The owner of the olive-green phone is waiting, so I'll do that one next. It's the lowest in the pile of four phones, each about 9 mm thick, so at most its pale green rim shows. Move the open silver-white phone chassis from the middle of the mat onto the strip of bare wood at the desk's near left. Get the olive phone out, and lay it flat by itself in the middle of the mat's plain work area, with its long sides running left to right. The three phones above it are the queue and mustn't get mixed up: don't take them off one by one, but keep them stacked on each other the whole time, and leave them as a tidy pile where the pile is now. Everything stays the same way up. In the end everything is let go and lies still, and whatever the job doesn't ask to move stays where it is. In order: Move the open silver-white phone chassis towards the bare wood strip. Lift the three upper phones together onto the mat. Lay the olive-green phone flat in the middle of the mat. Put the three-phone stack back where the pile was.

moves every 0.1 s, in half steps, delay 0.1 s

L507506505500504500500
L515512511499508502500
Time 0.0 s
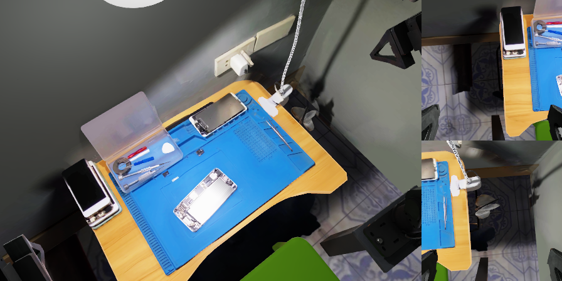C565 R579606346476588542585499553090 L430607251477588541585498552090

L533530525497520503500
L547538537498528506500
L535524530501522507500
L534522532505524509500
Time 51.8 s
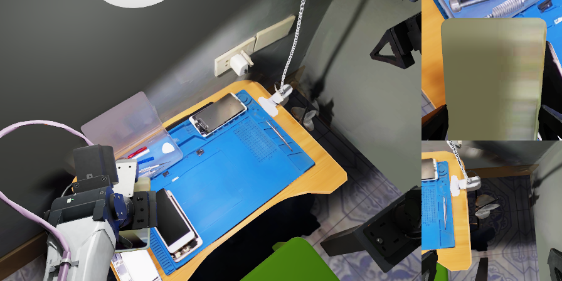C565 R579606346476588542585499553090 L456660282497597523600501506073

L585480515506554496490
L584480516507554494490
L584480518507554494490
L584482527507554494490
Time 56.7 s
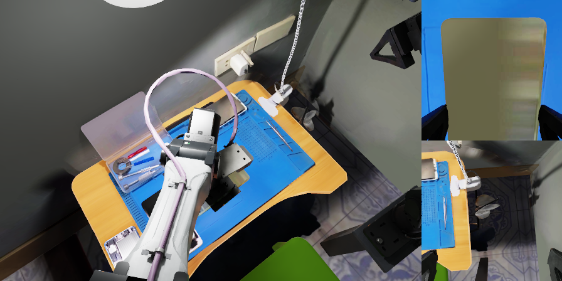C565 R579606346476588542585499553090 L499668300521597515560500420073

L503534497
L501542492
L501542492
L501536492
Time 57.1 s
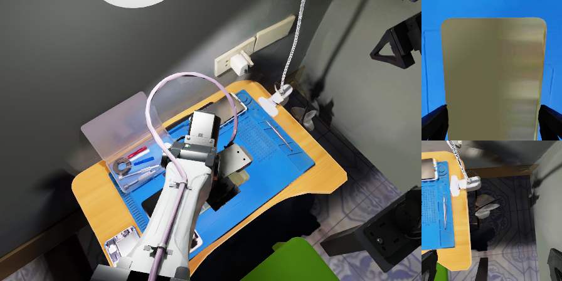C565 R579606346476588542585499553090 L500671301521596516560501420073

L503530493
L502530494
L501530492
L500530489
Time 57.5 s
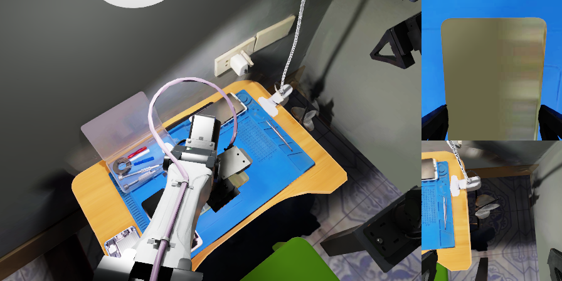C565 R579606346476588542585499553090 L500674301521596517560501420073

L500528489
L500522489
L500518489
L500516489
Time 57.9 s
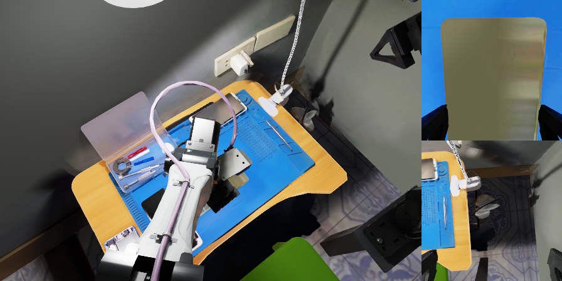C565 R579606346476588542585499553090 L500677302521596517560501420073

L501514487
L501514487
L499514487
L499514487
L499514487
L499514487
L499514487
L499514487
L500512489
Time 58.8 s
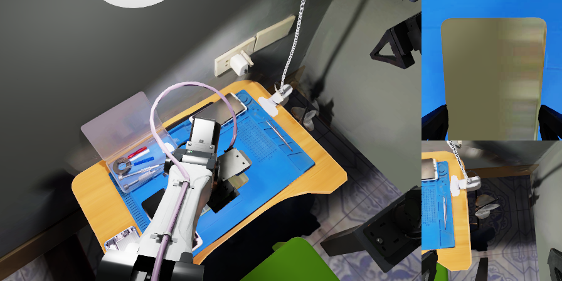C565 R579606346476588542585499553090 L500677301521596517560501420073

L499510491
L499510491
L499510491
L499510491
L499508491
L499508491
L499508491
L499508491
L499508491
L499508491
L499508491
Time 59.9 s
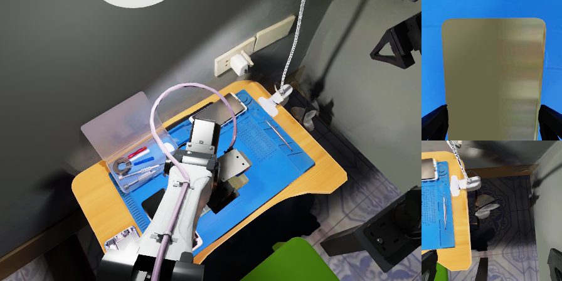C565 R579606346476588542585499553090 L500677301521596517560501420073

L499508491496500500517
L499508491496500500517
L499506491496500500513
hold
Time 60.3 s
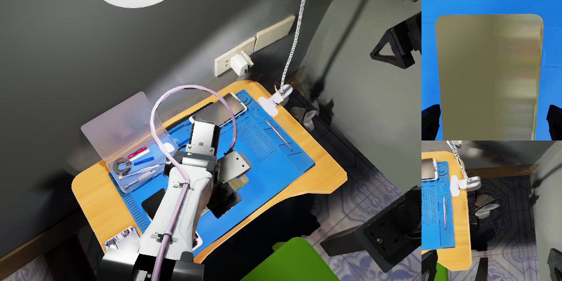C565 R579606346476588542585499553090 L500678300522596516559500420089

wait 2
L496492498
L496484498497496501500
L493466497497492501500
L491446496499486502500
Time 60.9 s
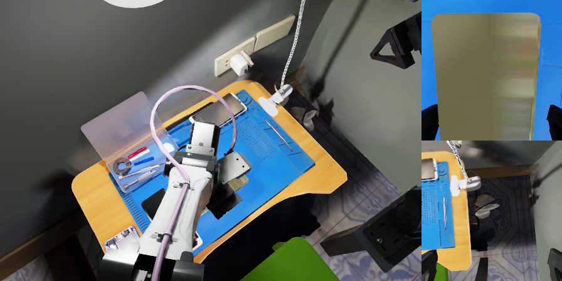C565 R579606346476588542585499553090 L500678299522596515559499420089

L484428496500474500500
L476412494503466499500
L468408493504454500500
L463418491504448500500
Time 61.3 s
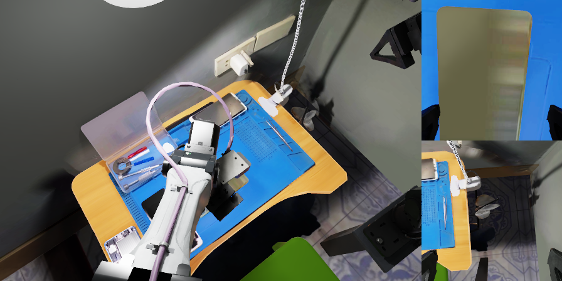C565 R579606346476588542585499553090 L500673297522597514566496425089

L455434487502442501500
L450450479499438502500
L449460476497438501500
L450464479499436502500
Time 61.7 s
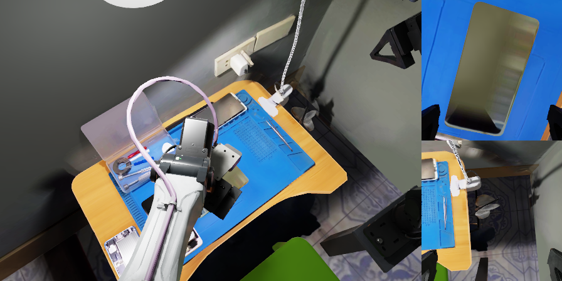C565 R579606346476588542585499553090 L496665295519596520582495443089

L449470482502436501500
L451474483502436501500
L449478487504436502500
L451476492506436502500
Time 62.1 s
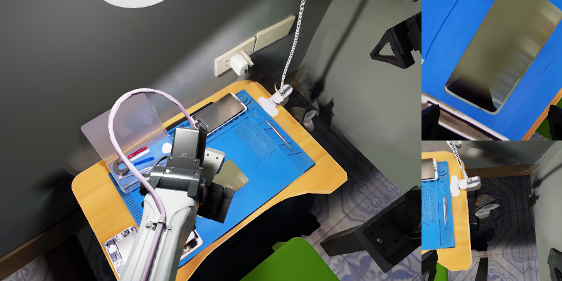C565 R579606346476588542585499553090 L491664290515597520594493467089

L450476494507436503500
L450476494507436503500
L449476493507436503500
L449476493507436503500
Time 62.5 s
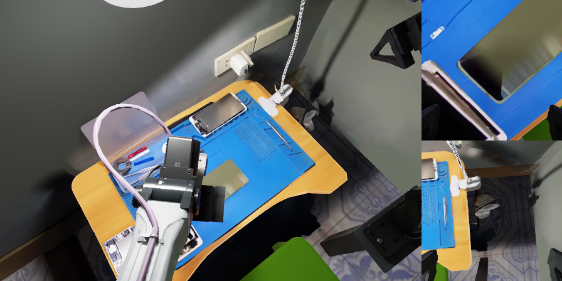C565 R579606346476588542585499553090 L486665287510597522599491494089

L449478493507436503500
L449478493509436504500
L447486491509436504500
L449490491509440504500
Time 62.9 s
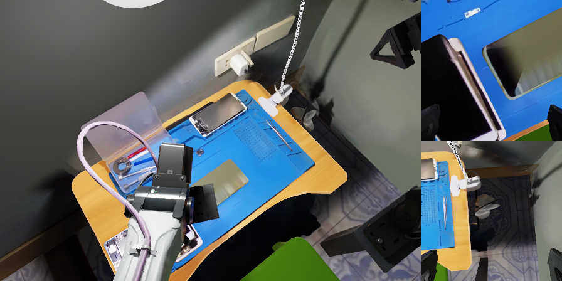C565 R579606346476588542585499553090 L482665284504597522597491521089

L456490496508450506500
L462490503508458506500
L467490506508466506500
L468492504508470506500
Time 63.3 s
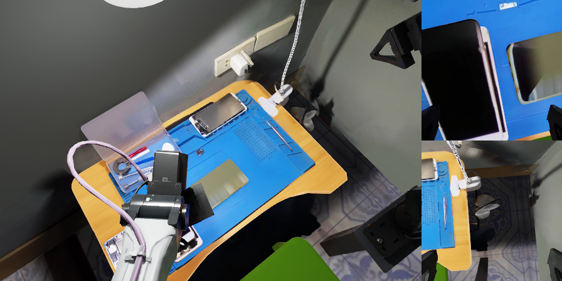C565 R579606346476588542585499553090 L478667282500598522591490541089

L467494501508472508500
L469492502508476508500
L470490505508478508500
L469492506508478508500
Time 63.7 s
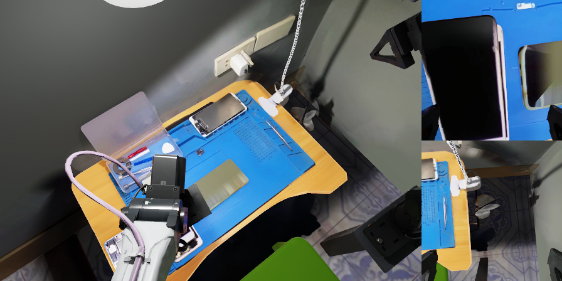C565 R579606346476588542585499553090 L477669281499598522586490549089

L472490505508482508500
L474488504508486508500
L476486505507490509500
L477484508507490509500
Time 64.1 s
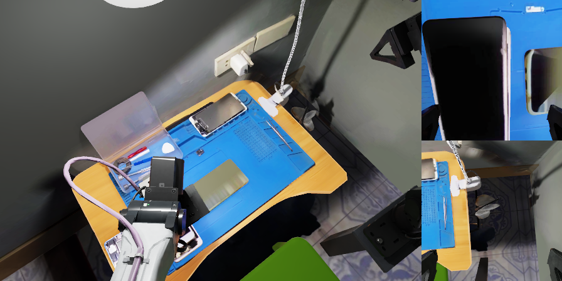C565 R579606346476588542585499553090 L476670281498597522584490553089

L477482508507492509500
L478482506505492509500
L480482507505492509500
L478482506505492509500
L480482507505492509500
L480482507505492509500
L478482506505492509500
L478482506505492509500
L480482507505494509500
L480482507505492509500
L480482507505492509500
L480482507505492509500
L480482507505494509500
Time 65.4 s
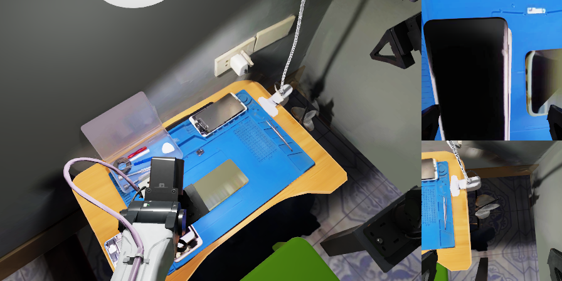C565 R579606346476588542585499553090 L476670281498597522583489554089

L478482506505494509500
L482482507506494507500
L482482506506494507500
L484482506506494507500
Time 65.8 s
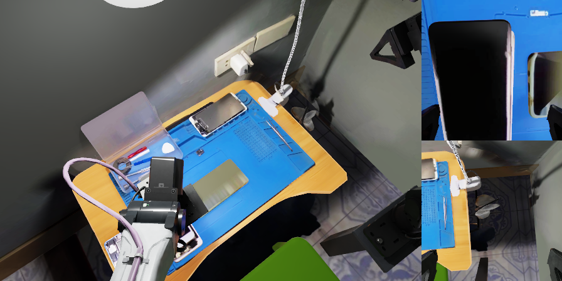C565 R579606346476588542585499553090 L475670281496597523583490555089

L484484506506496507500
L486482507507496505500
L486482507507496505500
L486482507507496505500
L487484505505496504500
L487484505507496505500
L486482507507496505500
L487484505507496505500
L487484505505496504500
L484484506505494504500
L482486506505494504500
L480494502502492505500
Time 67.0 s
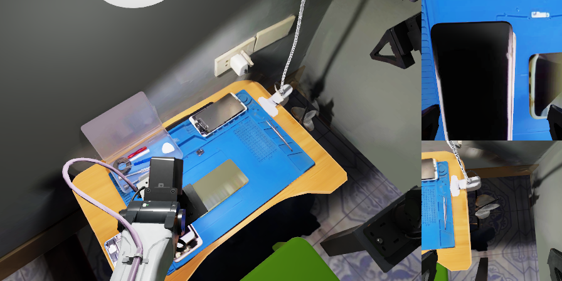C565 R579606346476588542585499553090 L475670281496597523583491555089

L478500500499492506500
L480514496493494506500
L482524492491494505500
L482528490489496506500
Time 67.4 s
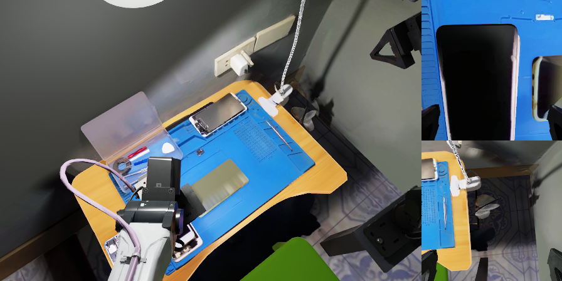C565 R579606346476588542585499553090 L474671281495598521582491556089

L486524492490496504500
L485520494491496505500
L487520495493496506500
L487518495493496506500
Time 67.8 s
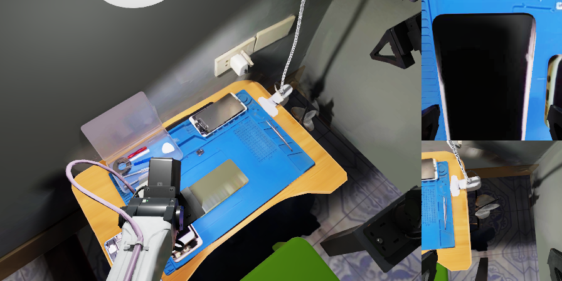C565 R579606346476588542585499553090 L473675279495599516582494557089

L486514496493496506500
L487514495493496506500
L487514495493498506500
L488508497496498505500
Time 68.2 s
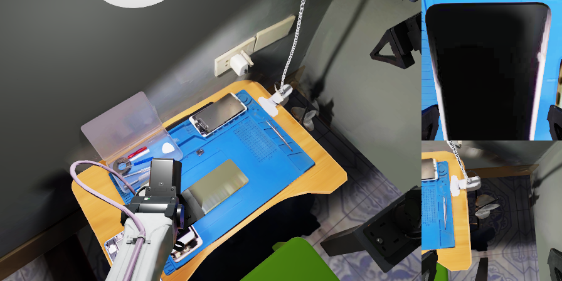C565 R579606346476588542585499553090 L473677278495599513582496557089

L487504499498498506500
L489502500498496506500
L488500502499496506500
L487500501499496506500
L488500502499498506500
L488500502
L488500502
L488500502498496506500
L489500500498496506500
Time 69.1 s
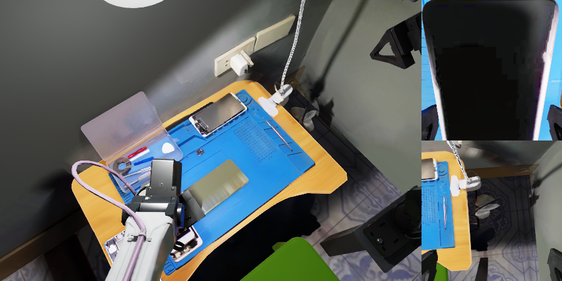C565 R579606346476588542585499553090 L473678278495599512582497557089

L489500500
L490498502
L490498502
L490496502
L490496502
L490496502
L490496502
L490496502
L493496501
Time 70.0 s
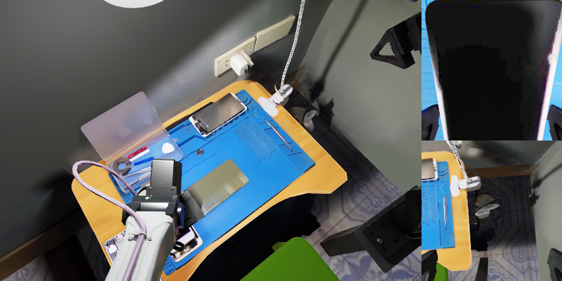C565 R579606346476588542585499553090 L473678278494599512582498558089

L496498500
hold
hold
hold
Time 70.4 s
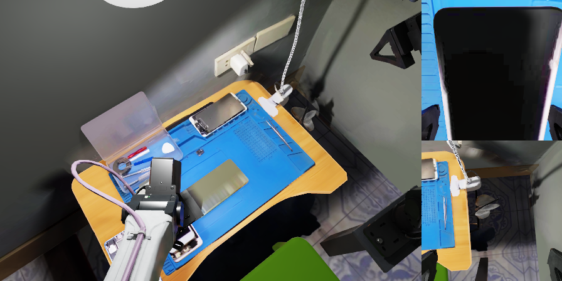C565 R579606346476588542585499553090 L472678278493599512581499558089

L502500501500500500475
L504500502500500500475
L502500501500500500486
L502500501500500500491
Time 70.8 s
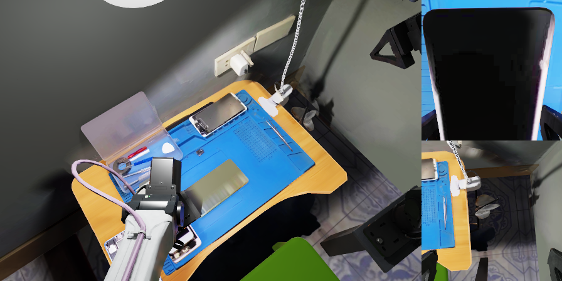C565 R579606346476588542585499553090 L472678278493599512581499558075

L502496501500500500491
L502492501500500500491
L502484501
L502476501
L502462501
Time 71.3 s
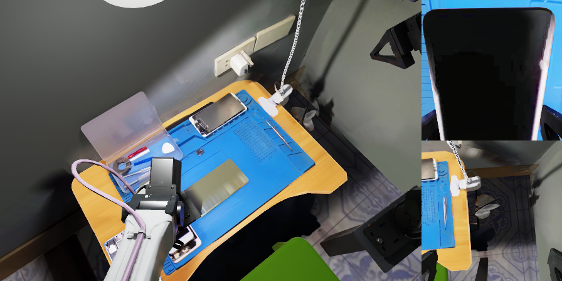C565 R579606346476588542585499553090 L472678278493599511581499559075

L500448504
L495434507
L492422509508500501490
L482416507511500500490
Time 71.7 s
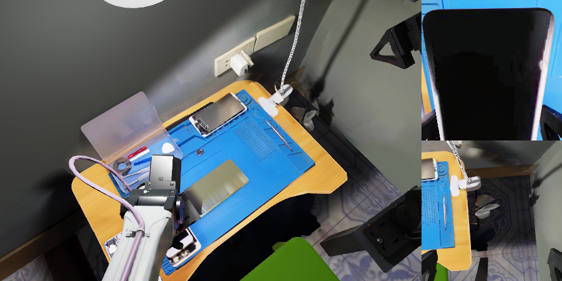C565 R579606346476588542585499553090 L472675276493600506581502559075

L475416502513502501490
L462422497511502500490
L455430494508506501490
L445438496508506501490
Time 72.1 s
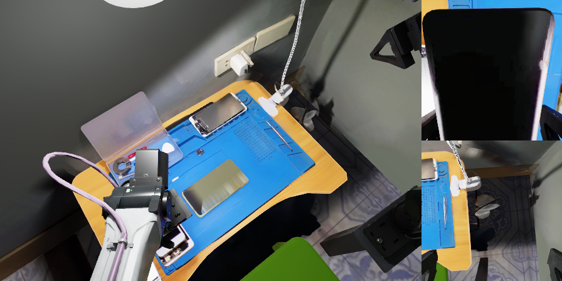C565 R579606346476588542585499553090 L467667275492599507579502561075

L442444499511508500490
L438448504513510501490
L436450507513512501490
L434454517513512499490
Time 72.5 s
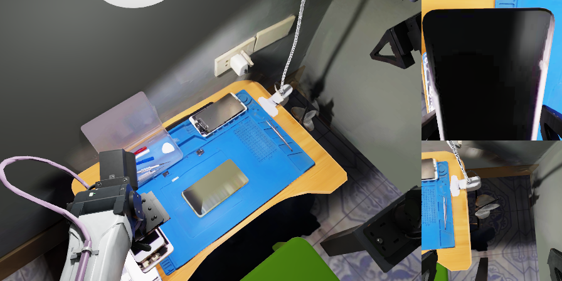C565 R579606346476588542585499553090 L456664273492600505578503562075

L434458526513512499490
L435466535513512499490
L439478541511512500490
L442488549509512499490
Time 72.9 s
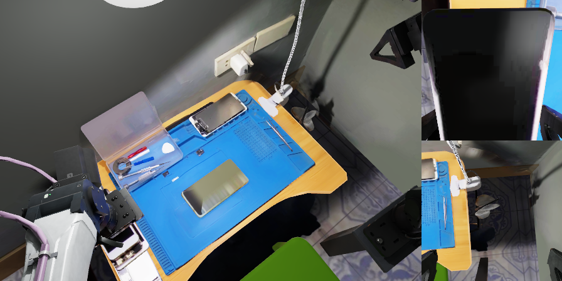C565 R579606346476588542585499553090 L444661275492599508578502562075

L444488554509512499490
L445486563509512499490
L448486567511510500490
L453488565511510500490
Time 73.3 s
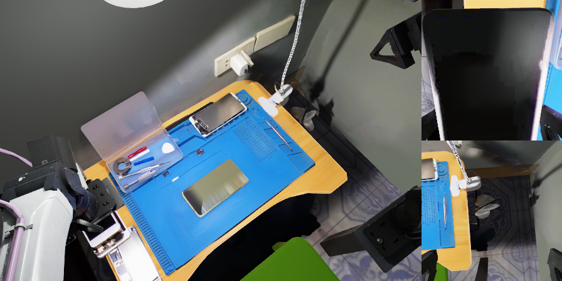C565 R579606346476588542585499553090 L434663281492599507579502561075

L462490558509508499490
L474488545509508499490
L480486542509508499490
L484484537509506499490
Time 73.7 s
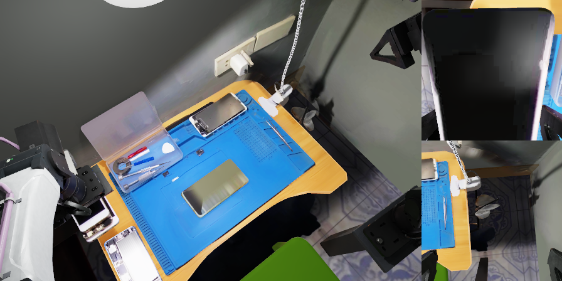C565 R579606346476588542585499553090 L428665288492599507580502560075

L484484537509506499490
L486484533511506500490
L489482530511506500490
L490482528511504500490
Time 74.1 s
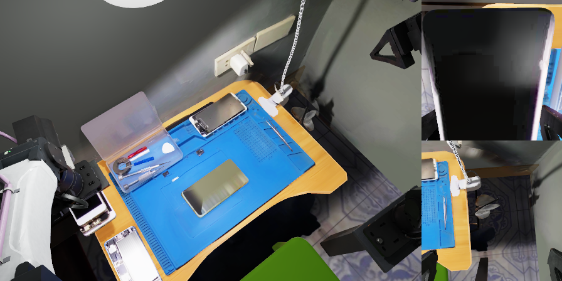C565 R579606346476588542585499553090 L426666291492599507580502560075

L488480532511504500490
L488480532511504500490
L490480528511504500490
L493480527510506502490
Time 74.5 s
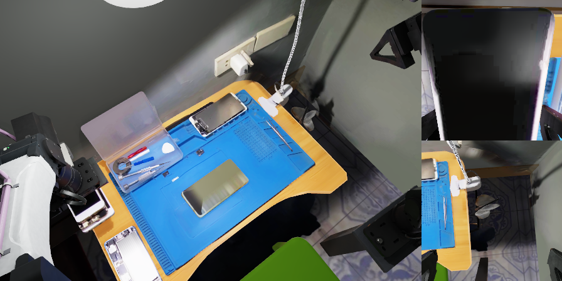C565 R579606346476588542585499553090 L424667293492599507580502560075

L497478523509506499490
L497478523511506500490
L498476521511504500490
L498476519511504500490
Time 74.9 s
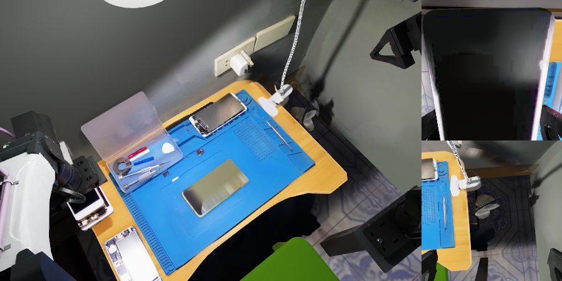C565 R579606346476588542585499553090 L424667294492599507580502560075

L498476519510504502490
L498476519510504502490
L498476519511504500490
L498476519511504500490
L498476519511504500490
L498476519511504500490
L498476519510504502490
L498476519510504502490
L498476519511504500490
L498476519511504500490
L498476519511504500490
L498476519511504500490
L498476519510504502490
L498476519510504502490
L498476519511504500490
L498476519511504500490
L498476519511504500490
L498480519511504500490
L498484519510504502490
L498494519510504502490
L498506519511504500490
L500520520511504500490
L501532518509504499490
L501536518509504499490
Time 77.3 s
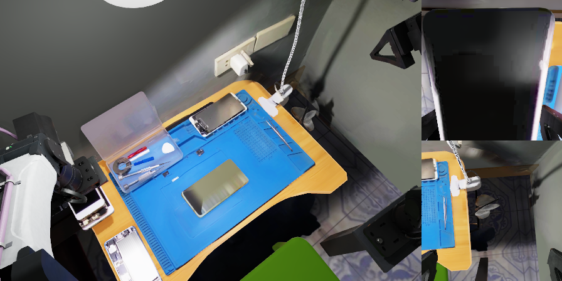C565 R579606346476588542585499553090 L423670294492599507580502560075

L500530520511504500490
L500520522512504503490
L500504522512504503490
L499500523512504503490
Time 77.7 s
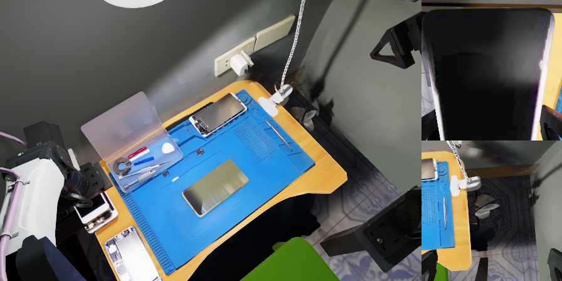C565 R579606346476588542585499553090 L424677294493600506580502560075

L501502522511504500490
L502506520511504500490
L504510517509504499490
L504508515509504499490
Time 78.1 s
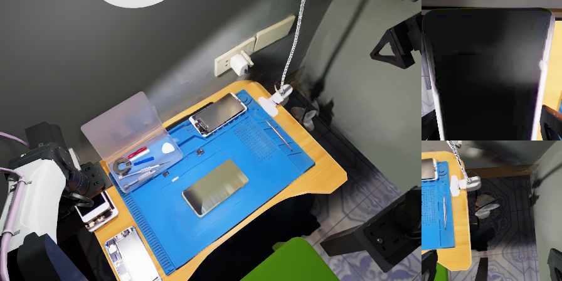C565 R579606346476588542585499553090 L423678295492599508580502560075

L505510513507504499490
L506508511507504499490
L508508508505504498490
L508506506503504497490
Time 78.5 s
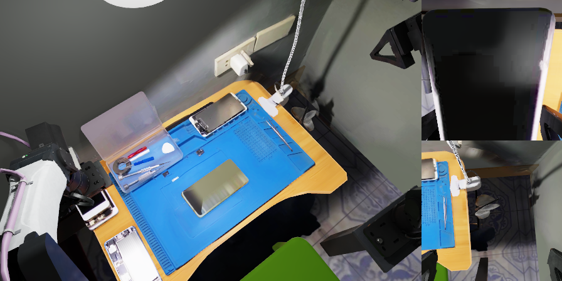C565 R579606346476588542585499553090 L423679296491599510580501560075

L509506504
L509506504
L509506504
L509506504
L509506504
L507506503
L507506503
L506506502
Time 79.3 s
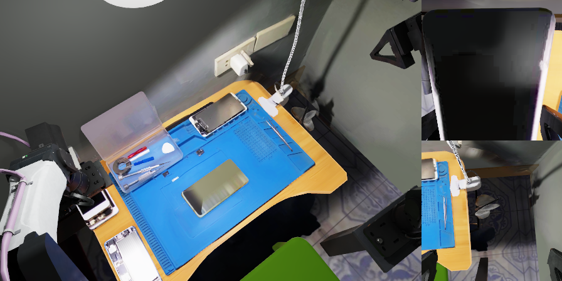C565 R579606346476588542585499553090 L423679297492599511580500559075

L504506500
L503504499
L503504499
L503504499
L503504499
L503504499
L503504499
L503504499
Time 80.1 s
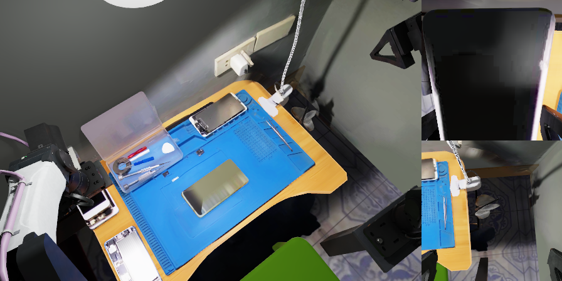C565 R579606346476588542585499553090 L423679297493599512581499559075

L503504499
L503504499
L503504499499502502514
L503504499499502502514
L503502499500502500510
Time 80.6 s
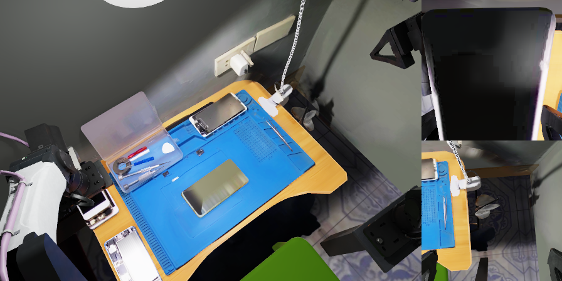C565 R579606346476588542585499553090 L423679296493599512581499559082

L501496503
L501496503
hold
L499492502
L499488502
L499472502
L500454500
L500430500
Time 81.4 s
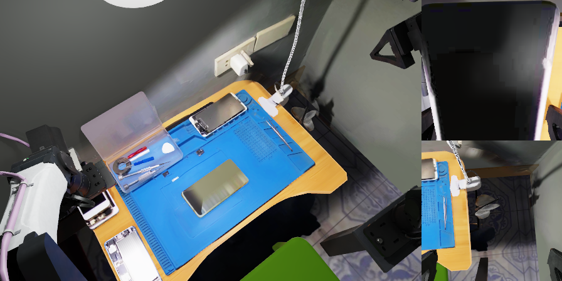C565 R579606346476588542585499553090 L423680296493599511581499558087

L500404500
L502386494
L509376480
L521380455
